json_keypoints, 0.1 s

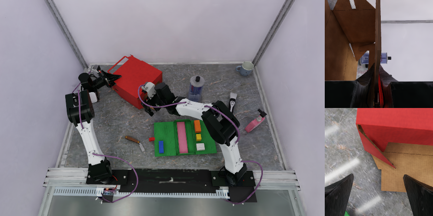R 381 106 77, 44 70 -56, 84 -54 -1, 85. L 544 293 126, 65 -76 -1, -1 -2 100, 2. Camera -153 -5 970, 50 4 -87, 2 -100 -4
{"right": {"points": [327.7, 21.8, 144.2, 336.4, 134.2, 77.5, 424.9, 77.5, 76.3]}, "left": {"points": [465.7, 383.2, 126.7, 544.1, 292.3, 136.9, 544.4, 292.7, 114.4]}}

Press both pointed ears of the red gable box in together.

{"right": {"points": [339.0, 40.3, 139.0, 352.9, 156.1, 78.9, 440.7, 96.6, 78.3]}, "left": {"points": [465.7, 383.2, 126.9, 544.1, 292.3, 135.9, 544.3, 292.7, 115.9]}}
